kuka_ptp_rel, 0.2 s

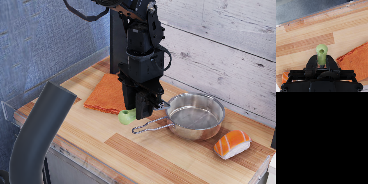R joints 8 10 29 -1 51 22, 279 40 65, -4 -2 -100, 23 97 -3, 18. Camera -97 -271 445, 62 52 -59, 64 -77 0

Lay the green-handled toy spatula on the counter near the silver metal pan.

PTP_REL {A1 -7.67, A2 -3.01, A3 6.15, A4 -0.18, A5 -3.30, A6 -5.45}
GRIP(0.0)
